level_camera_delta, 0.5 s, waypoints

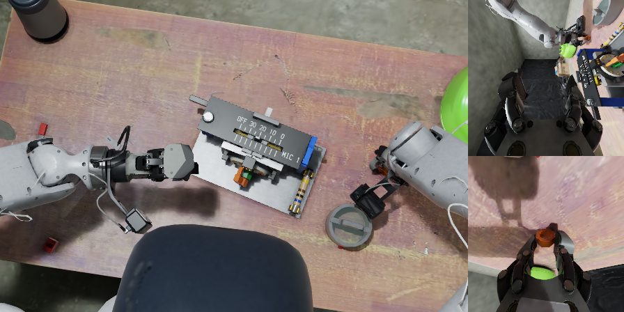R 339 1281 169, 1 100 0, -67 1 74, 35. L -73 1020 143, 100 -2 1, 2 100 -1, 78. Camera 1303, 0 99 15, 100 0 0

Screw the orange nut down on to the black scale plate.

R490470500500500500465 L502503500480500495467
